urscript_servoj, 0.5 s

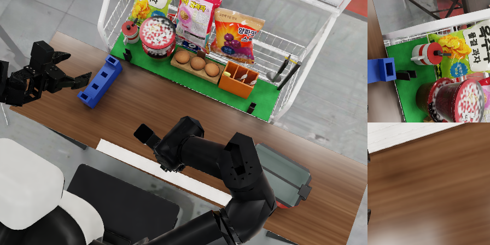R joints 72 -141 -42 -123 -93 48 -22, 320 -190 60, 14 1 -99, 95 -28 13, 56. L joints -34 72 -50 -133 95 27 46, 465 189 203, 72 -20 -67, -27 -96 -1, 92. Camera 175 -279 1249, 22 9 -97, 39 -92 0
servoj([1.2593, -2.4636, -0.7256, -2.1529, -1.6278, 0.8308, -0.3768]) # right
rq_move(100) # right
servoj([-0.5871, 1.2633, -0.8782, -2.3258, 1.6527, 0.4770, 0.8094]) # left
rq_move(1) # left

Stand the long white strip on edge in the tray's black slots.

servoj([1.2404, -2.4768, -0.6701, -2.2206, -1.4843, 0.8523, -0.2474]) # right
rq_move(99) # right
rq_move(0) # left
